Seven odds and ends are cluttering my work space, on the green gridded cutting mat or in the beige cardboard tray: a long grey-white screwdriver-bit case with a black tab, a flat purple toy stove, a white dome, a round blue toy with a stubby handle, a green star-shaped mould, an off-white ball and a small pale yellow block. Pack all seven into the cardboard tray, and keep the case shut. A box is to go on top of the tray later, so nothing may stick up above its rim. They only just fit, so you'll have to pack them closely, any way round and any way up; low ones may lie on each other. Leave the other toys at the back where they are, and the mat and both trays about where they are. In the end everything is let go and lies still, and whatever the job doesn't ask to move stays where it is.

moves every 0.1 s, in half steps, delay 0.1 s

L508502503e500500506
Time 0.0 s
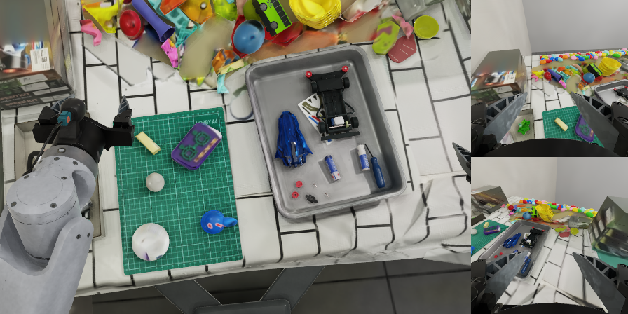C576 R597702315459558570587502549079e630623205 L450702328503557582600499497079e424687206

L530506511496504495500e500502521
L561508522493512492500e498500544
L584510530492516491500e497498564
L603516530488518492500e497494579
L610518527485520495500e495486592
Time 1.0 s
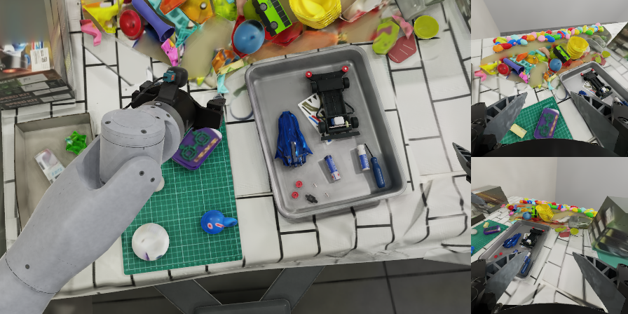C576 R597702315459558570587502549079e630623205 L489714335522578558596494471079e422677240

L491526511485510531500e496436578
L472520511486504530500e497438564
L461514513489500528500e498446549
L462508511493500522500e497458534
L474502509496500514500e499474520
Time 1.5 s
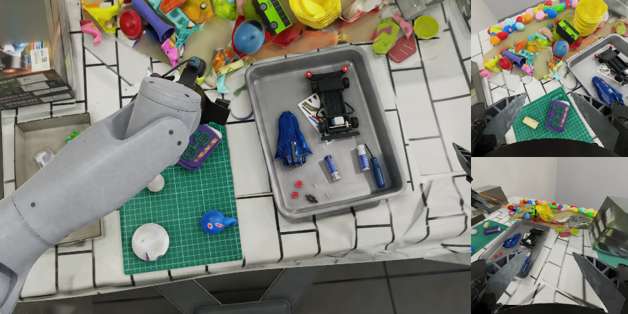C576 R597702315459558570587502549079e630623205 L484720336504588547593513467079e421665255

L488498505500500506500e499488508
hold
hold
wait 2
L503500500e500496503
L516500500500506500500e501488510
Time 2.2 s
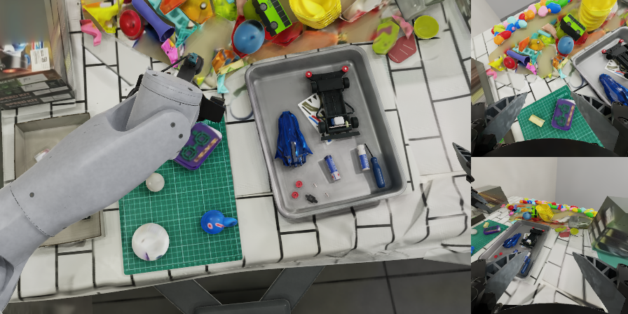C576 R597702315459558570587502549079e630623205 L483720337502588547593515467079e421661258

L531498499502514499500e500476516
L543496498503520497500e498464523
L546498495502524499500e499454527
L541502489501528502500e499442530
L532506485500530503500e499434530
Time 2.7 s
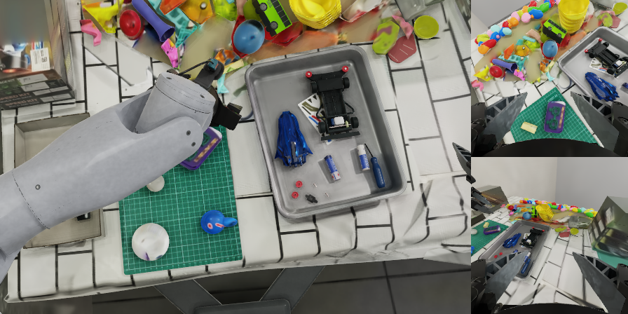C576 R597702315459558570587502549079e630623205 L493720335513588546586513450079e421651262

L518510482497530505500e499426527
L500512482495530507500e498420523
L482514482494528508500e499418517
L462514480492526509500e498418510
L445510479492522509500e498418504
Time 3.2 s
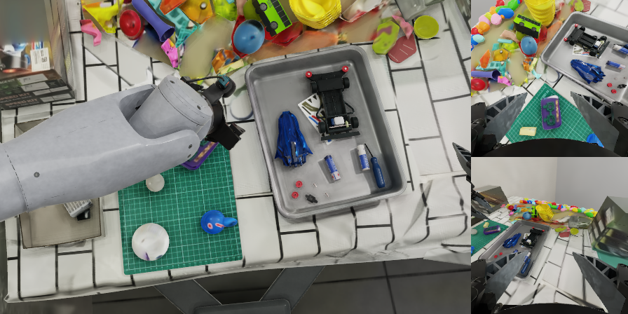C576 R597702315459558570587502549079e630623205 L493725328521591535569512428079e420633267

L432506479491518511500e497422500
L426502482489514512500e498430494
L428498483491510511500e498440491
L436496487492508507500e498450491
L450496488494506505500e499462493
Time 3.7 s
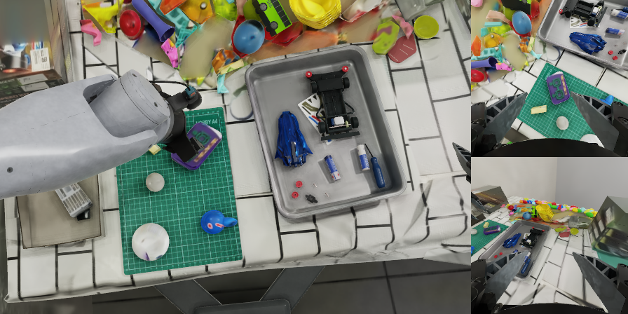C576 R597702315459558570587502549079e630623205 L476726322518596523558509419079e420617266

L466496495497502505500e500478494
L489496499e500492497
L499500498
hold
hold
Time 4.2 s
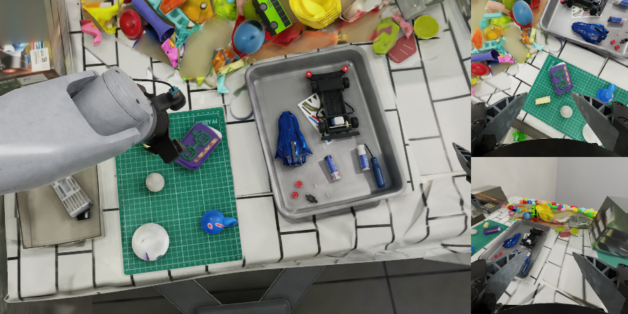C576 R597702315459558570587502549079e630623205 L473725322517596523558509419079e422612267

hold
L506506495500506500500e508496506
L518520487501524504500e533486519
L526536475501546510500e565472536
L516546460499564517500e595460542
L488546449494574524500e613454540
L456534446488574529500e620454529
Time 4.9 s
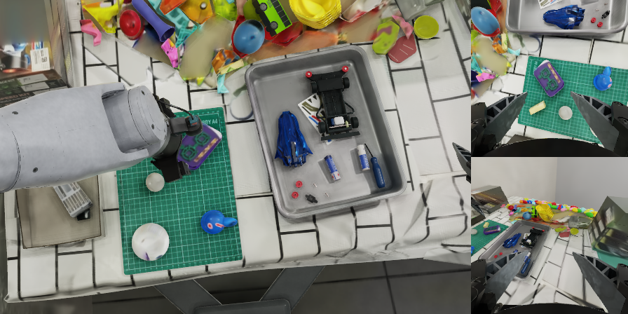C576 R597702315459558570587502549079e630623205 L477734313517598513516510402079e436606272

L430516455488568532500e612460517
L423500469488554529500e593468507
L443494483490532522500e559482502
L473494497496512511500e527492501
L494498502
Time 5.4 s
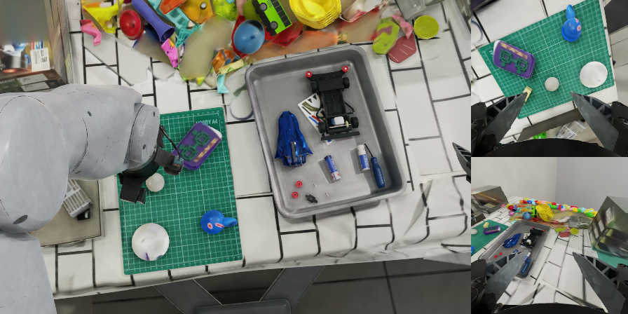C576 R597702315459558570587502549079e630623205 L464736305500600500475500403079e455599276

hold
hold
hold
L503510497500500500475
L506522492500500500475
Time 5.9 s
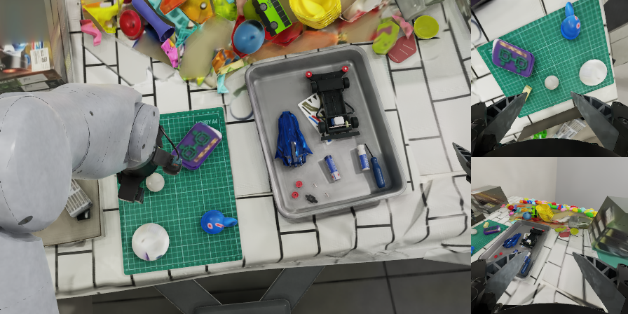C576 R597702315459558570587502549079e630623205 L464736305500600500475500403067e456600276

L508530488500500500483
L508528488500500500494
L506526492
L502524496
L502528499
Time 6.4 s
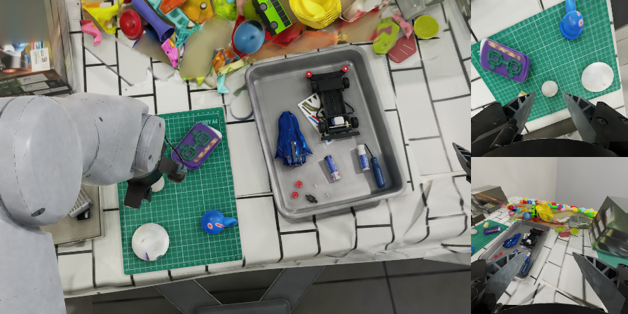C576 R597702315459558570587502549079e630623205 L465743303500600500476500403050e456605278

L500532500
L499530498
L499524498
L499516498
L499510498
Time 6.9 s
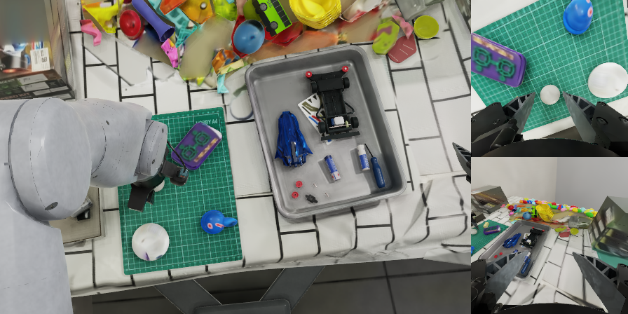C576 R597702315459558570587502549079e630623205 L465749303500600500476500403050e457610279

L500504500500500500473
L500500500500500500473
L500498500500502500485
L500500500500502500489
L500500500500500500489
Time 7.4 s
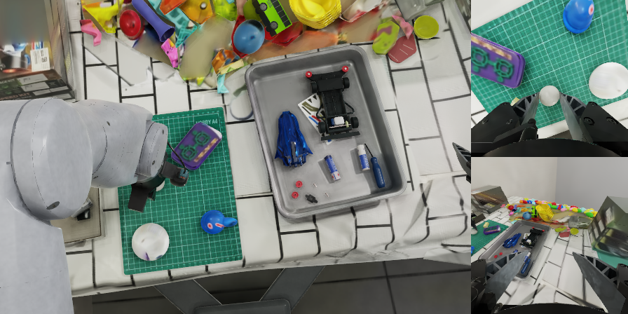C576 R597702315459558570587502549079e630623205 L465749303500600500475500403034e457610279

L500500500500500500489
L500492500
L500482500
L500466500
L500454500
L486438499500496500490
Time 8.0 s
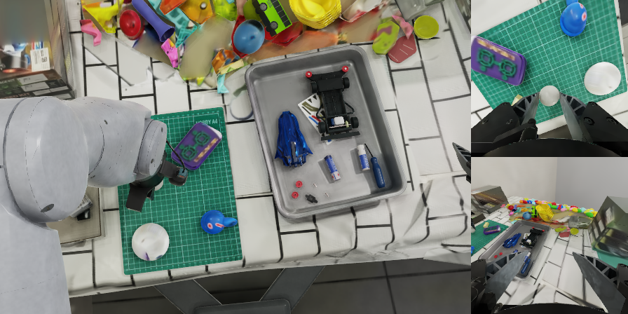C576 R597702315459558570587502549079e630623205 L465743303500600500475500403034e455605277

L473428497500492500490
L433450487502484499490
L398476477502476499490
L376494467500470500490
L376502470500468500490
